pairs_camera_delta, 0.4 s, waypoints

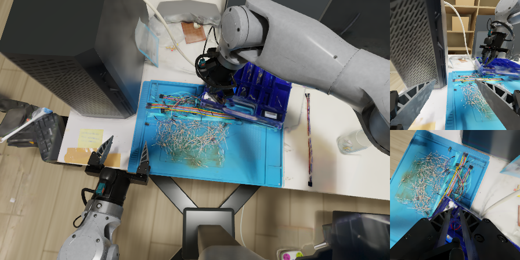R 42 -119 717, -27 33 90, -29 -92 25, 15. L -164 33 620, 15 -84 52, 99 15 -4, 83. Camera 743, 1 -27 -96

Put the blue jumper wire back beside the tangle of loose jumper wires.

R: position x=+0 y=+1 z=+3 rotation rx=-0.2 ry=-0.1 rz=+0.0 grip=-14 | L: position x=+0 y=+0 z=+0
